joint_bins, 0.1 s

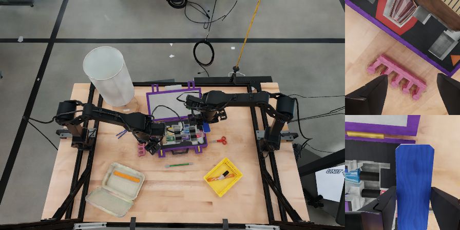R joints -16 105 73 -58 0 62, 95 -148 83, 0 0 -100, 20 -98 0, 33. L joints 2 103 67 -53 0 -41, -1 147 68, 0 -1 -100, -74 -67 1, 50. Camera -299 4 1055, 41 1 -91, 1 -100 -1

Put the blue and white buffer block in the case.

133 132 133 128 128 136 0 125 118 116 128 128 112 160
